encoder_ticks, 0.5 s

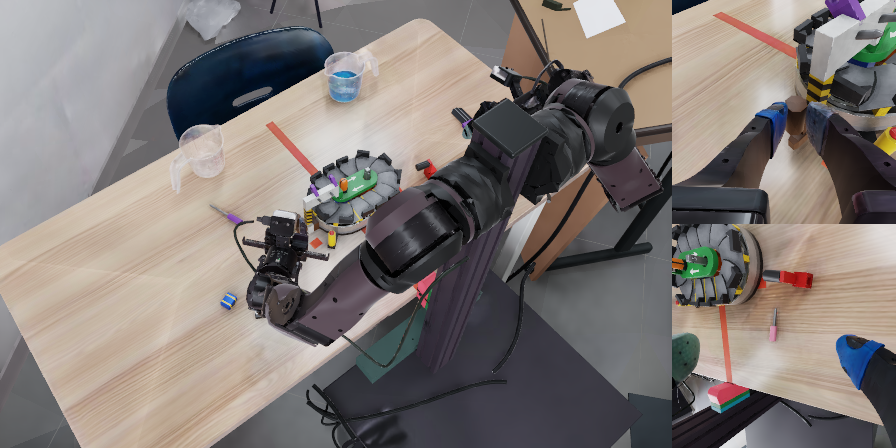R joints -22 29 35 103 75 10 -71, 222 -242 156, 45 49 -74, -4 -82 -57, 92. L joints -25 -34 53 41 -16 -30 -45, 321 134 68, 63 -72 -27, -75 -66 -1, 13. Camera -261 462 1105, 43 -31 -85, -59 -81 0
1801,2383,2447,3224,2898,2157,1245,92,1767,1666,2646,2515,1860,1703,1533,13

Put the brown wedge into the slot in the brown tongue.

1801,2383,2447,3224,2898,2157,1245,93,1748,1702,2662,2440,1883,1700,1491,0
